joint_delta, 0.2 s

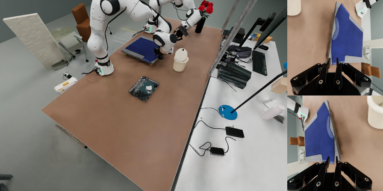R joints 31 24 -10 -109 34 106 -66, 437 -211 153, -48 33 -81, 79 -23 -56, 27. L joints 27 70 -76 -93 31 98 28, 464 166 159, -56 -28 -78, -80 -8 60, 26. Camera 850 -1146 862, -31 50 -81, 86 51 -2

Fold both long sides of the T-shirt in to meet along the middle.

R562330492329420641597501 L604387438311568603411502
